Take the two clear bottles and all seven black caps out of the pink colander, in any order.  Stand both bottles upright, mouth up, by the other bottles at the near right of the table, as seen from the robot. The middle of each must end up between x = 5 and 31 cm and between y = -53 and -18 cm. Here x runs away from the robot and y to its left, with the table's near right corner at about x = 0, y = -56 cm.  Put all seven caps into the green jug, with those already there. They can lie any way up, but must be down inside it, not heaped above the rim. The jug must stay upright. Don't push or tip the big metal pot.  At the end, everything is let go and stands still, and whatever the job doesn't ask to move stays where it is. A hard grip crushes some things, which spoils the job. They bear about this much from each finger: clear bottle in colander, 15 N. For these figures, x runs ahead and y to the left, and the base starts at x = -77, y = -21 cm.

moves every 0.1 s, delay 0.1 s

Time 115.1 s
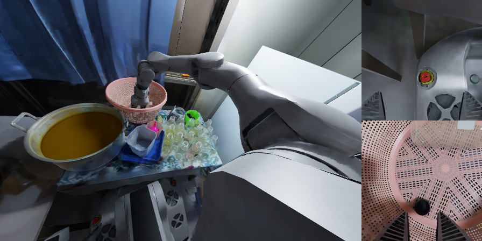C545 R455637383480598506588515545044e539532341 L439689232486594531589499545119e476559144 E470550

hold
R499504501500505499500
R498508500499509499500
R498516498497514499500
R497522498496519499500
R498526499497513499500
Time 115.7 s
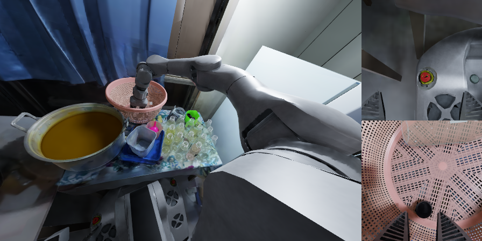C545 R453641383481598507594516530044e538535341 L439689232486594531589499545119e476559144 E470550

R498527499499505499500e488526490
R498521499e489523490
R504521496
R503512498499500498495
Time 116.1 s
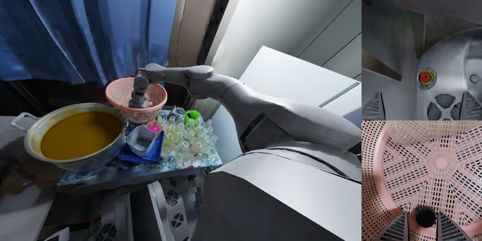C545 R451649384482598507596516521044e535543338 L439689232486594531589499545119e476559144 E470550

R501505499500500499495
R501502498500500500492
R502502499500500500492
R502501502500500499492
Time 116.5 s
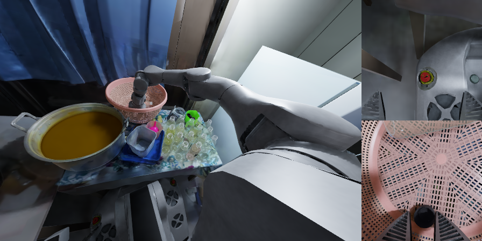C545 R451651383483598506596516521034e533544337 L439689232486594531589499545119e476559144 E470550

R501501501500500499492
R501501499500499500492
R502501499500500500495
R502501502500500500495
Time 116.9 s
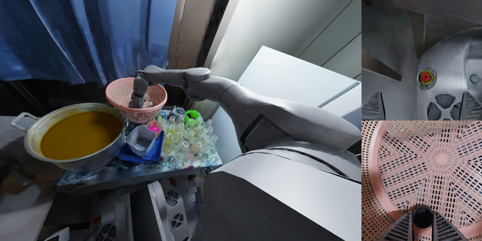C545 R451651383483598506596516521030e533544337 L439689232486594531589499545119e476559144 E470550

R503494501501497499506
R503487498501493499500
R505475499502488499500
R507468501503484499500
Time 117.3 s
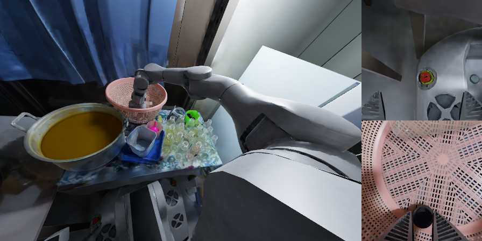C545 R452648382483598506595515528030e534542338 L439689232486594531589499545119e476559144 E470550

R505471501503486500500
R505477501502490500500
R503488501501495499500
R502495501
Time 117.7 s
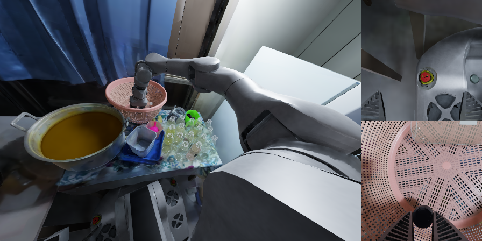C545 R454638382483598506589513544030e536536340 L439689232486594531589499545119e476559144 E470550

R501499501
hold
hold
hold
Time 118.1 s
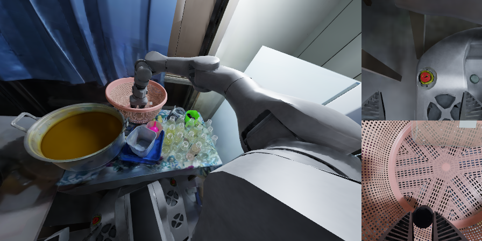C545 R454637382483598506589512544030e536535340 L439689232486594531589499545119e476559144 E470550

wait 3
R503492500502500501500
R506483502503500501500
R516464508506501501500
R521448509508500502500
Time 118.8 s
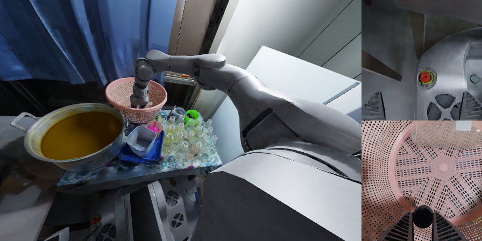C545 R457633382483598509588511546030e542532342 L439689232486594531589499545119e476559144 E470550

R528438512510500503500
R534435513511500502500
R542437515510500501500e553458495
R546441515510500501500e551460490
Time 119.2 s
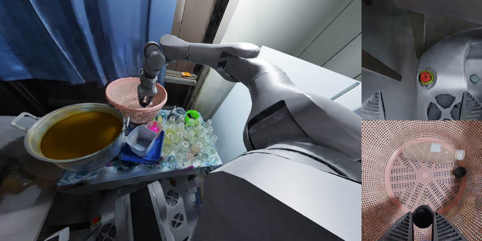C545 R470612385482596521587505548030e562520343 L439689232486594531589499545119e476559144 E470550

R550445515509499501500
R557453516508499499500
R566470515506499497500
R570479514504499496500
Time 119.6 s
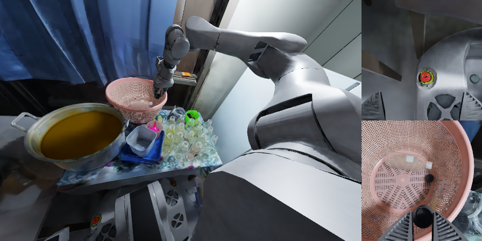C545 R491593391483593531586499551030e581510338 L439689232486594531589499545119e476559144 E470550

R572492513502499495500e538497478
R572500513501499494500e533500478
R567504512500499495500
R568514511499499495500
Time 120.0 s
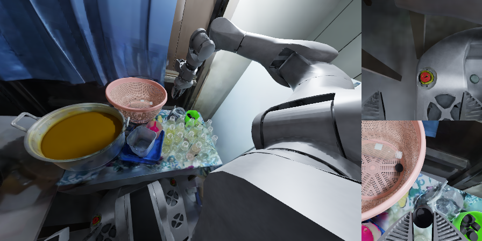C545 R520592396490594533584490553030e595510330 L439689232486594531589499545119e476559144 E470550

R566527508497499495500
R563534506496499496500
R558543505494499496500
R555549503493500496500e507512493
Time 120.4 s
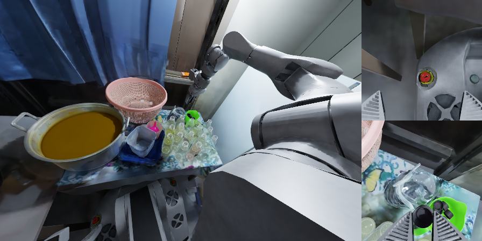C545 R546602400496595531582485555030e602517324 L439689232486594531589499545119e476559144 E470550

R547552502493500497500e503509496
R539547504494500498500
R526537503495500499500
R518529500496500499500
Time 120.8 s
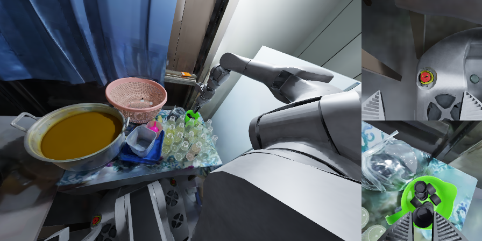C545 R564621402500598522581487557030e604521323 L439689232486594531589499545119e476559144 E470550

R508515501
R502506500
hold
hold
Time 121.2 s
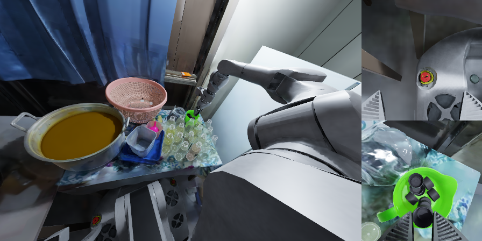C545 R567626402501598519581488558030e602522324 L439689232486594531589499545119e476559144 E470550

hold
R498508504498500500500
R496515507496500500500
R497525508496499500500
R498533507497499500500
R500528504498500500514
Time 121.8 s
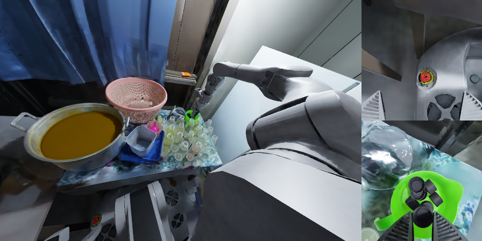C545 R566633405500599515581491558030e598522328 L439689232486594531589499545119e476559144 E470550

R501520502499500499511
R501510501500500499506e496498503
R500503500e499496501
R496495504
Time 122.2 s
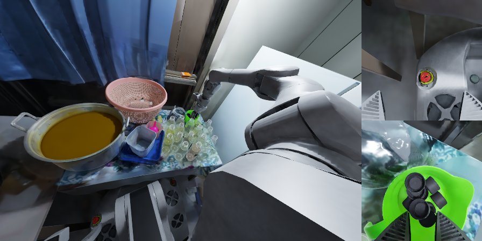C545 R567641404502599513580491559040e595524330 L439689232486594531589499545119e476559144 E470550

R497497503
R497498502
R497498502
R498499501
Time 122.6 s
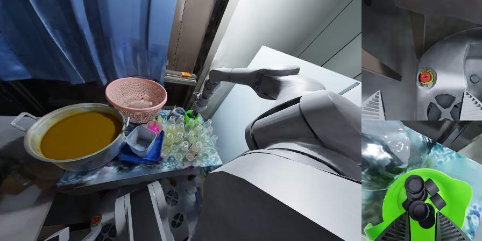C545 R567640405501599514580491559040e595523330 L439689232486594531589499545119e476559144 E470550

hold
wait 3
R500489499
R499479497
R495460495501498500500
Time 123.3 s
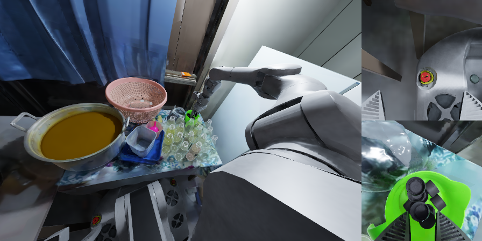C545 R566638405501599514581491559040e596522330 L439689232486594531589499545119e476559144 E470550

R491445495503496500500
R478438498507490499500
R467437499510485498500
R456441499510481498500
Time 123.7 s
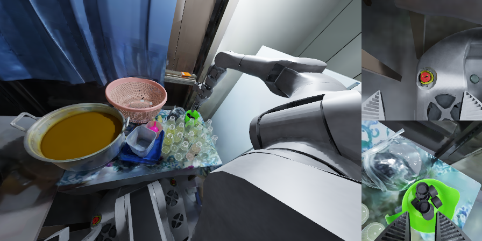C545 R559617404500598521574486566040e599516327 L439689232486594531589499545119e476559144 E470550

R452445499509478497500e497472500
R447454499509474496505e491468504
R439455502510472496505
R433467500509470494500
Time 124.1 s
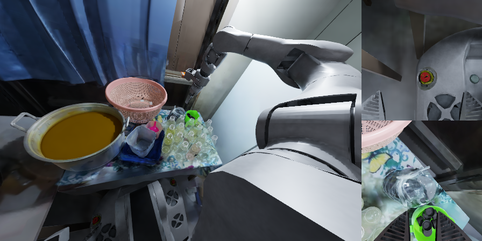C545 R539597403495595532548474583043e597506328 L439689232486594531589499545119e476559144 E470550

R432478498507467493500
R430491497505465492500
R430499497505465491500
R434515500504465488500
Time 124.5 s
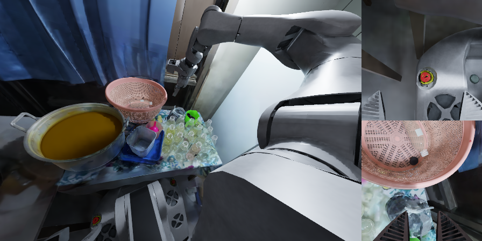C545 R511589404487592538504462593044e587496332 L439689232486594531589499545119e476559144 E470550

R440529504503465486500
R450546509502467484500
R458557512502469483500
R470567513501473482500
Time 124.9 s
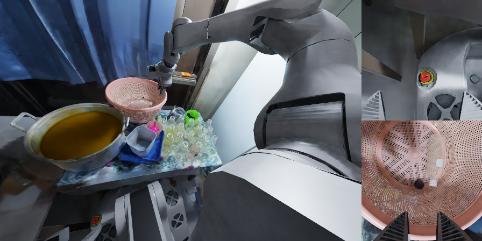C545 R487599408487592537454462580044e567495339 L439689232486594531589499545119e476559144 E470550

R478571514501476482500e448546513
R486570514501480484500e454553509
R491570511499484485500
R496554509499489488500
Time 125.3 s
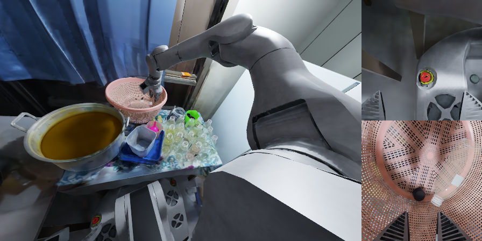C545 R478624416496593536424473560044e549509343 L439689232486594531589499545119e476559144 E470550

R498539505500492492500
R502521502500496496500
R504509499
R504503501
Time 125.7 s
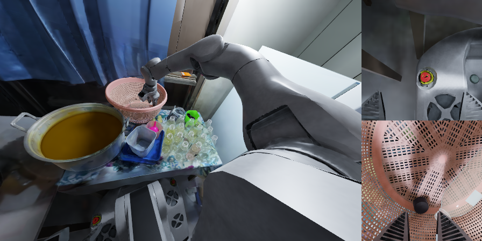C545 R476636418500593536417480552044e540520343 L439689232486594531589499545119e476559144 E470550

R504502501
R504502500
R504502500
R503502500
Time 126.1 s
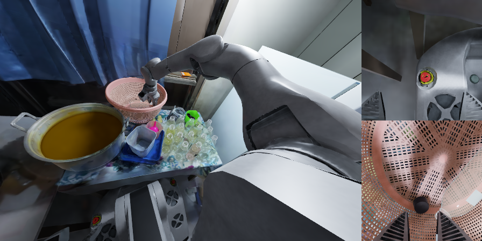C545 R477636418500593536417480552044e540521343 L439689232486594531589499545119e476559144 E470550

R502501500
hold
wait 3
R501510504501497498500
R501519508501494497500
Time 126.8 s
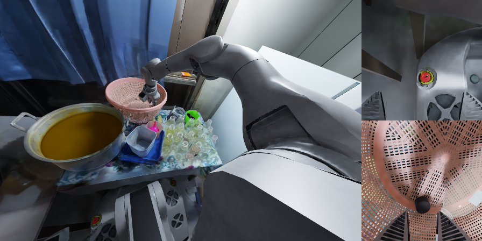C545 R477637418501593536416481552044e539522342 L439689232486594531589499545119e476559144 E470550

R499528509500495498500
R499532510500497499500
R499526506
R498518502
